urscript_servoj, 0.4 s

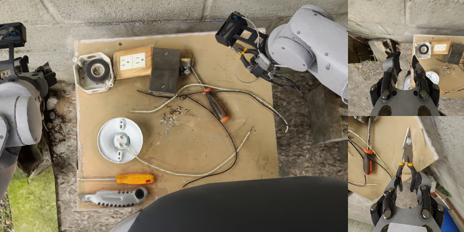R joints -16 -55 -4 -73 -20 -8 57, 473 -167 69, 12 16 -98, 79 -61 0, 47. L joints 80 -50 -75 -116 55 31 -66, 440 307 186, 58 5 -82, 9 -100 0, 27. Camera 192 38 1065, 16 -1 -99, -4 -100 0
servoj([-0.2759, -0.9605, -0.0739, -1.2755, -0.3419, -0.1385, 0.9887]) # right
rq_move(156) # right
servoj([1.4010, -0.8655, -1.3125, -2.0176, 0.9534, 0.5492, -1.1567]) # left
rq_move(197) # left

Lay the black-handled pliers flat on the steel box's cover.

servoj([-0.2761, -0.9583, -0.0266, -1.3277, -0.3505, -0.1083, 1.0386]) # right
rq_move(251) # right
rq_move(198) # left
